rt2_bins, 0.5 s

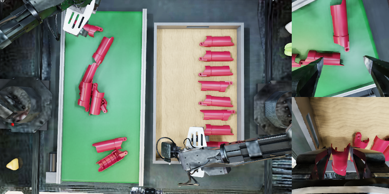R -134 -183 66, 0 -39 -92, 100 1 0, 37. L 271 206 140, 2 11 -99, 93 -36 -2, 64. Camera 10 -1 885, 3 3 -100, 2 -100 -3

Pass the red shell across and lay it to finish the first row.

0 128 126 113 128 129 128 254 130 133 128 127 126 136 4
